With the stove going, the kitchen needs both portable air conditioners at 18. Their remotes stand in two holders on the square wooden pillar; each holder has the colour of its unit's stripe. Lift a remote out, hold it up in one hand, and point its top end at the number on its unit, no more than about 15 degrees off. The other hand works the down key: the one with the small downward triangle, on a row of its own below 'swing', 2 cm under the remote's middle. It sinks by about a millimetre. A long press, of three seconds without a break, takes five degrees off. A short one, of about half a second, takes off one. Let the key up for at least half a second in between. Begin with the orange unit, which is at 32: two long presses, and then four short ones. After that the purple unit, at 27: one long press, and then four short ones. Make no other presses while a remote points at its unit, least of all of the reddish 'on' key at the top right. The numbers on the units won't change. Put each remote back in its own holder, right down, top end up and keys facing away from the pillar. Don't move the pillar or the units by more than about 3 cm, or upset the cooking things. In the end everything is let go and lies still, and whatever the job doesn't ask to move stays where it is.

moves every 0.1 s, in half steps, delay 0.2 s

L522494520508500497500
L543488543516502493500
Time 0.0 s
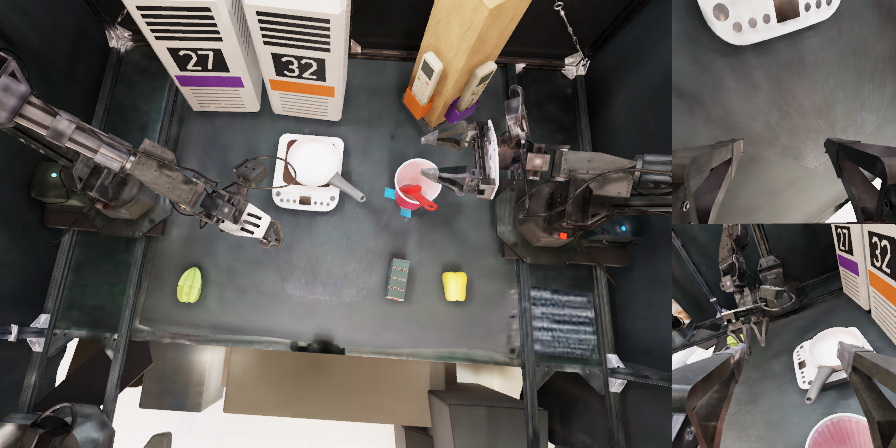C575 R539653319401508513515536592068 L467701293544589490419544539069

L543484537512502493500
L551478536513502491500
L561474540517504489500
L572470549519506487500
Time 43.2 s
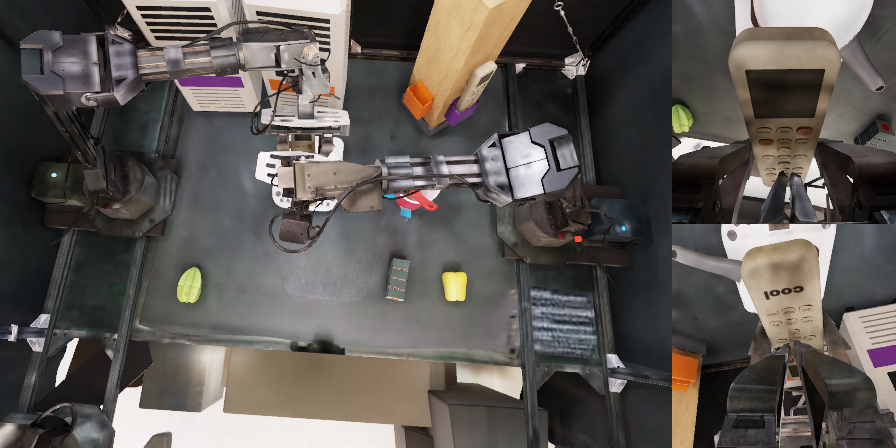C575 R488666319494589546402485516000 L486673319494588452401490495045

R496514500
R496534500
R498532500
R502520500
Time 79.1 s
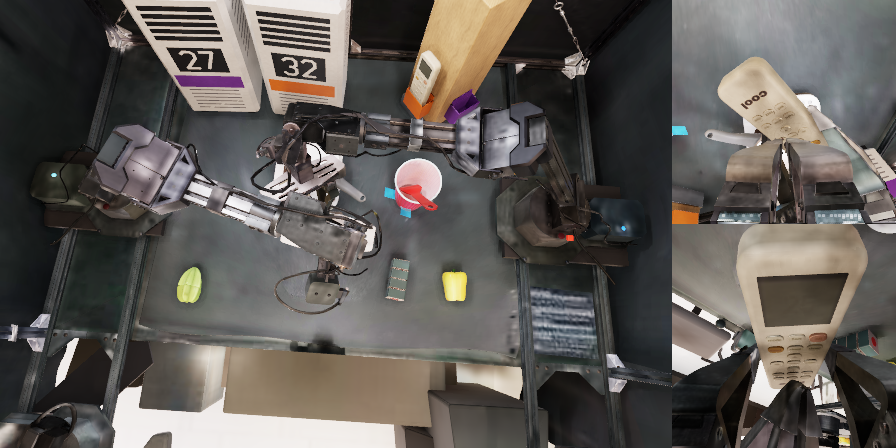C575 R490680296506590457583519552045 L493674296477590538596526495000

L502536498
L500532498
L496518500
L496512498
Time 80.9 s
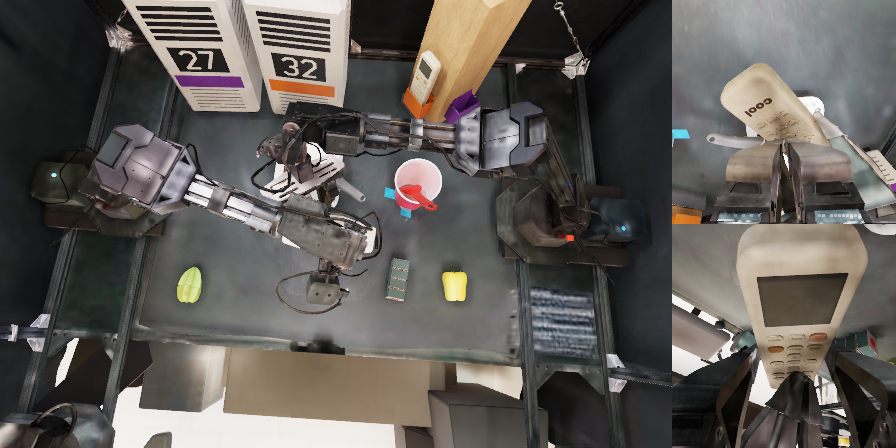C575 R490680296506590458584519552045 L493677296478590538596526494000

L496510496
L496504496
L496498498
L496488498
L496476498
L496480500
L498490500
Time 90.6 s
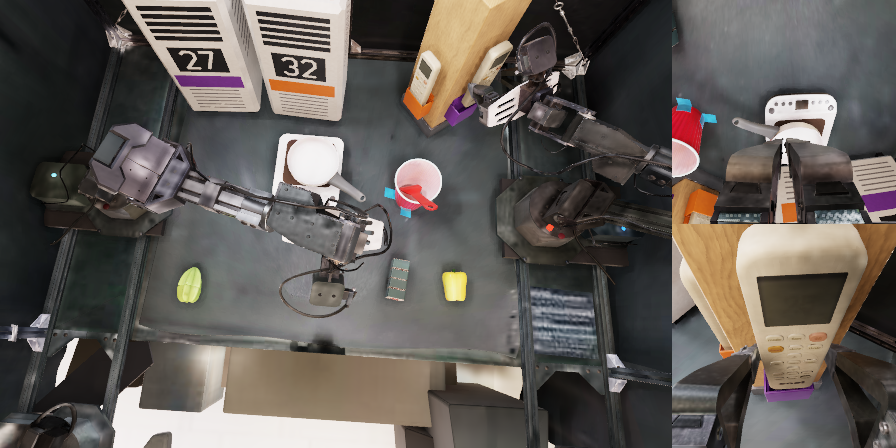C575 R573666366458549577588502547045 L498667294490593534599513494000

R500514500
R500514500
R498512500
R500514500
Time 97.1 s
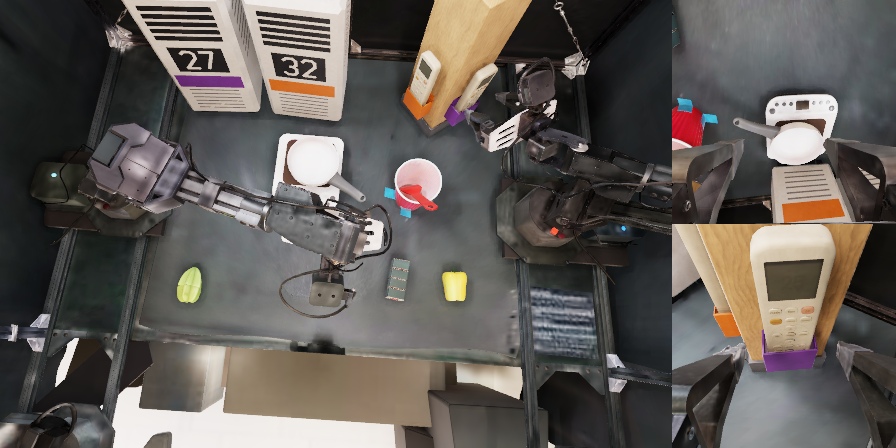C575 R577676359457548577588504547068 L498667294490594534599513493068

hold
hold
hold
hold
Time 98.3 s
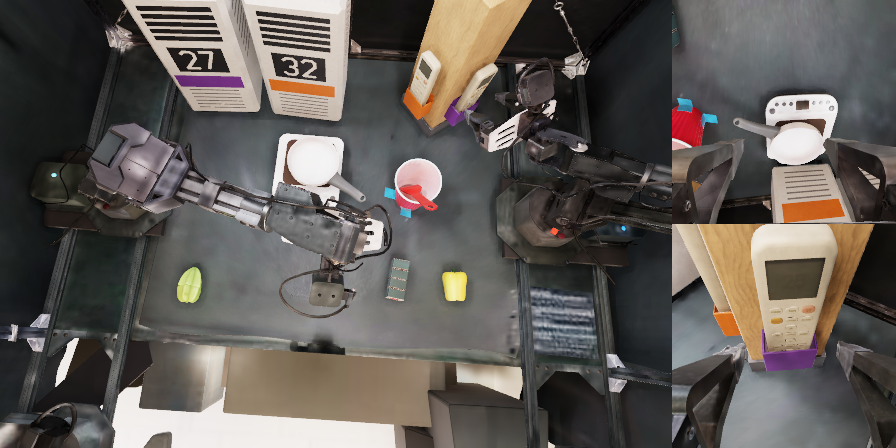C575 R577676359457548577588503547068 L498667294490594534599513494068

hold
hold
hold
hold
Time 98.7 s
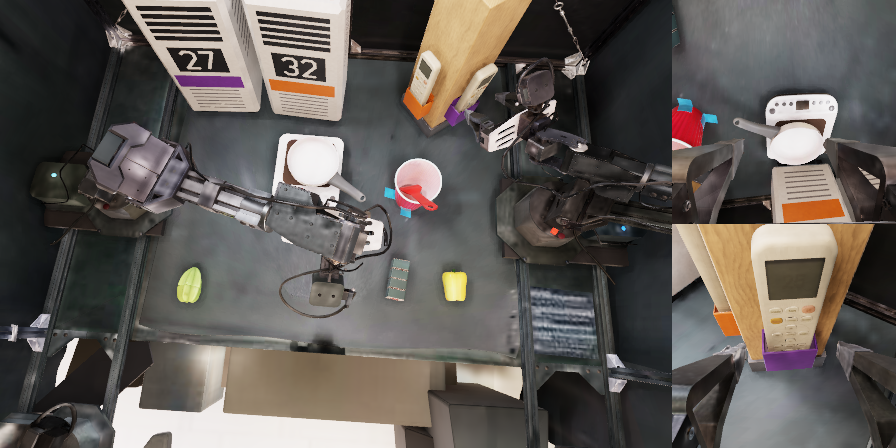C575 R577676359457548577588503547068 L498667294490594534599513494068

done
